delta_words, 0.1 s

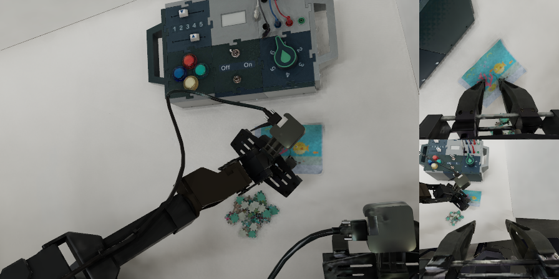R 57 612 -81, -6 86 50, 99 1 11, 68. L -99 843 32, 25 94 23, 71 -2 -71, 30. Camera 859, -29 95 7, 96 29 0

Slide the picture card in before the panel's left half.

R right 0 L left 30 down 1 away 8 ccw 1 tipleft 1 close 1
